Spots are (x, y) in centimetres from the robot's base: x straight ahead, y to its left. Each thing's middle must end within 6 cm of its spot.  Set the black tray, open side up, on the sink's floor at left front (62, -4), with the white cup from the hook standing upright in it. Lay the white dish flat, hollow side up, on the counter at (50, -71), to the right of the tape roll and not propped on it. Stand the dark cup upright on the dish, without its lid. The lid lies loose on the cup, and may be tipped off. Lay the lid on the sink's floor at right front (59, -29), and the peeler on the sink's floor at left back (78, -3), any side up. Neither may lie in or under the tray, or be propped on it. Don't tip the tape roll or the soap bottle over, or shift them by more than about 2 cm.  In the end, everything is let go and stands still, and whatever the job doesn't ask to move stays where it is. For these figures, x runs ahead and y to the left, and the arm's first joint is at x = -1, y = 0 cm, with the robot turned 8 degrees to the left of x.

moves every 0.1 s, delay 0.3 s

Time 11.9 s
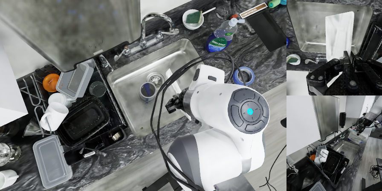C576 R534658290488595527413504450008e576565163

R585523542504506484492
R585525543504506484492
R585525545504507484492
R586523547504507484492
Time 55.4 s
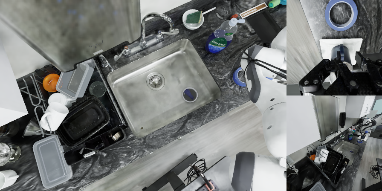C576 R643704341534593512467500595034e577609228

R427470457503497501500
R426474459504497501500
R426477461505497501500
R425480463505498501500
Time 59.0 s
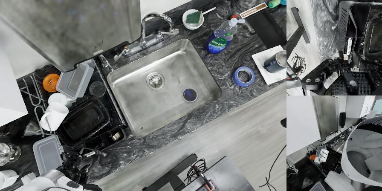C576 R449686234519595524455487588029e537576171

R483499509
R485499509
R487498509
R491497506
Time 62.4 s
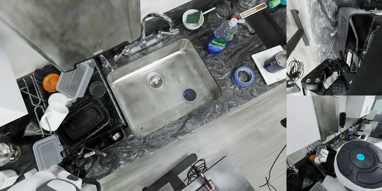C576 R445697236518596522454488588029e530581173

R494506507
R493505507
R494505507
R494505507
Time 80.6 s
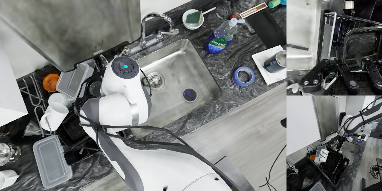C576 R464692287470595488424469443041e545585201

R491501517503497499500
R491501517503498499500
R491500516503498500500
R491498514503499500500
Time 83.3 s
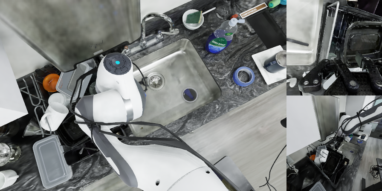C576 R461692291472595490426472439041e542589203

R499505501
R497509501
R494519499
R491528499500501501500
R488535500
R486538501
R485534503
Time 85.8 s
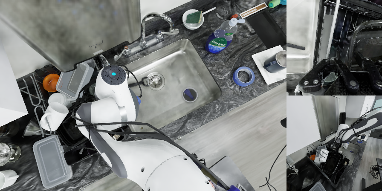C576 R457708289472595490425472440041e538595207

hold
hold
hold
hold
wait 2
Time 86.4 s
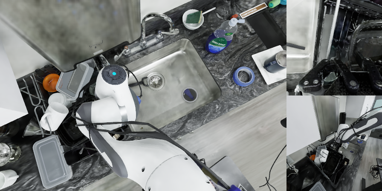C576 R457708289472595490425472440041e538595207

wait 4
R501500499499500500460
R501500499499500500460
R501500499499500500462
R501500499500500500471
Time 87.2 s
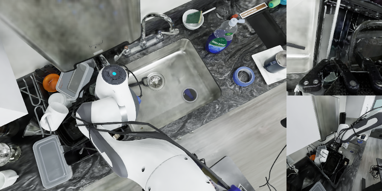C576 R457708289472595490425472440039e538595207

R501500499500499500480
R501500499500499500486
R501500499500499500486
R501500499500500500486
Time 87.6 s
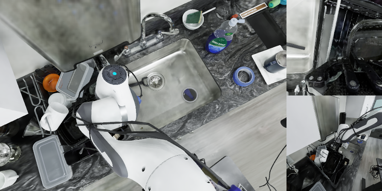C576 R457708289471595490425471440013e538595207

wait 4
R501494500
R501488502
R508475507
R515464512
R534457520
R550454528
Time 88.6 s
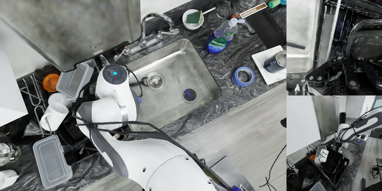C576 R457707290471595490426471440013e539594207

R567462531499501498490
R578471532498502497490
R585484526497505496490
R588494520497506495490
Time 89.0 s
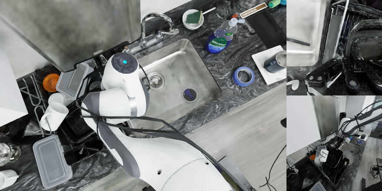C576 R466695295470595490426471439013e544590206

R588499516497507495490
R587500514496508495490
R586500513496508495490
R585500513497508495490
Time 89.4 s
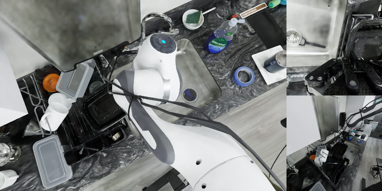C576 R492690304472595490423471444013e552586206

R576510512497507495490
R566520511497506495490
R548540508498504496490
R533557507498503496490e506520524
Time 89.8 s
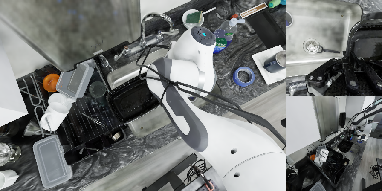C576 R519691309474596489417472451013e559584207

R517577508500502497490e501529531
R507590510501501497490
R502597511
R500599512
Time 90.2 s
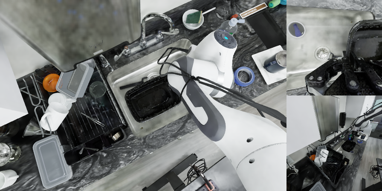C576 R535701308475596487415472456013e563586210

R499597513
R500596515
R500593517
R499591520
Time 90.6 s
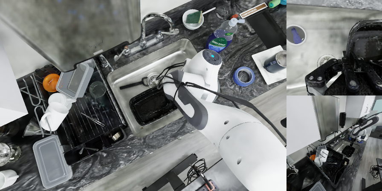C576 R537729306477596486414474456013e562596219

R497580521502502501490
R496570522502502501490
R495554522503502501490
R495543522503501501490e505544515
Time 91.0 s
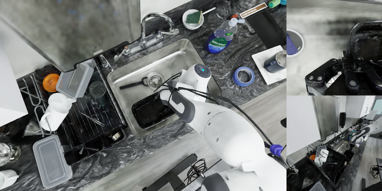C576 R538755305478596485414474456013e561610228

R495531521503501501490e506535511
R496523519503501501490
R499516518
R500512516
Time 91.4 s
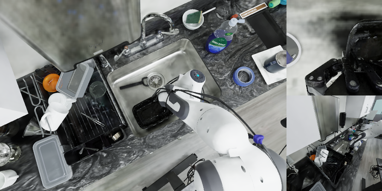C576 R538770305477596486414473456013e561622233

R499509515
R499509514
R499509513
R500508512
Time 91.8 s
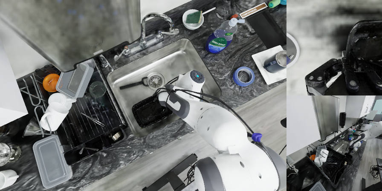C576 R537773307476596486414472457013e562626234

R500507509
R500504506
R500501503
hold
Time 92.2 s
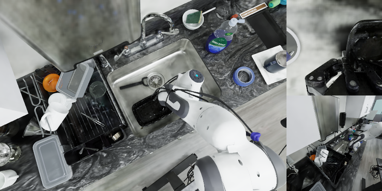C576 R537774309476596488415473455013e562627234

hold
R500499498
R500499498
R500499498
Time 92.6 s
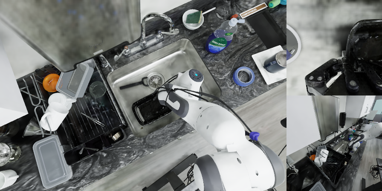C576 R537775310477597488414474456013e563629235

R500499498
R500499498
R500499498
R500499498
R500499498
R500499498
R500499498
R500499498
R500499498
R500499498
R501499498
R501499498
R501499498
R501499498500500500526
R501499498500500500526
R501499499500500500526
R501498501500500500518
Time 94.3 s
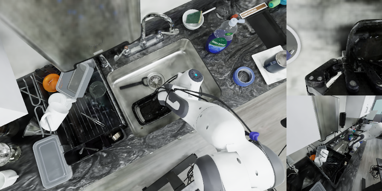C576 R537775310477597488414474456013e562629235

R500497502500500500509
R500497502
R500498501
R501500500
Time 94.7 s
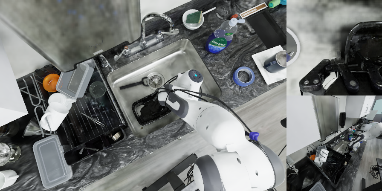C576 R537775309477596488414474456039e562629235

hold
hold
hold
hold
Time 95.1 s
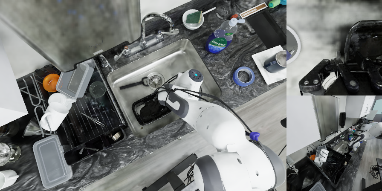C576 R537775310477597488414474456040e563628235

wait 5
R501493501
R503486502
R506468504
R508452505
R500432501497503501507
R493418496494506502507
R484410491491508502513
R479408487490509502508
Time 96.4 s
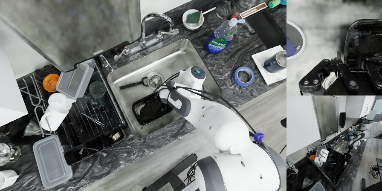C576 R539768312477597488414474457041e563624233

R477409486489510502513
R476412486489510502507
R477414487489510502513
R477415488490510502507
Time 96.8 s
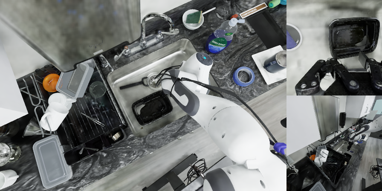C576 R534742312473595482412468466056e563610228

R476415491490511502513
R475415494490511503507e507477483
R469419495490511503513e506483487
R464424496490511504507
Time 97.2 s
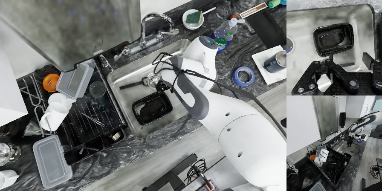C576 R526713307469591473409463480071e563597220

R454434495490511505509
R447442494490511505500
R437454492489511505500
R429462490489511505500
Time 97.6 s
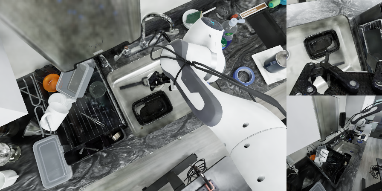C576 R518691304466588467408461492085e563592215

R421471489489511504500
R416476488489511504500
R414480489489511504500
R413482490489511505500
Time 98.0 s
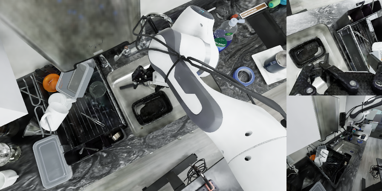C576 R500677299459583462410458506088e561590214

R414483492489511505500
R414483494489511505500
R419484497490511505500
R423485499491511505500
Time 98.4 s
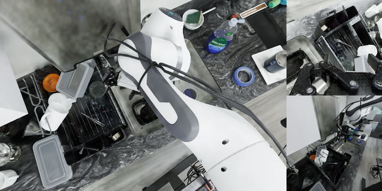C576 R475670292453578458412457520088e554592213

R431487502493510505500
R438488505494510505500
R448489507495509504500
R455490509495508504500
